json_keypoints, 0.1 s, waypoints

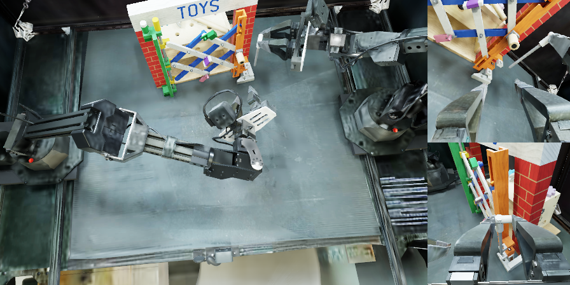R 177 -139 202, 33 93 -18, 94 -34 -6, 21. L 68 -89 123, 97 -6 -25, 13 -71 70, 35. Camera -290 14 818, 32 -2 -95, -8 -100 -1
{"right": {"points": [137.5, -250.6, 222.8, 157.3, -132.1, 202.9, 196.2, -146.3, 200.6]}, "left": {"points": [-47.6, -82.4, 153.0, 72.2, -108.7, 142.6, 64.8, -69.9, 104.3]}}

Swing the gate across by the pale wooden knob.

{"right": {"points": [141.4, -241.1, 225.4, 165.8, -124.0, 206.9, 195.4, -134.7, 205.3]}, "left": {"points": [-61.9, -82.0, 143.8, 57.8, -109.5, 134.3, 50.5, -70.3, 94.7]}}
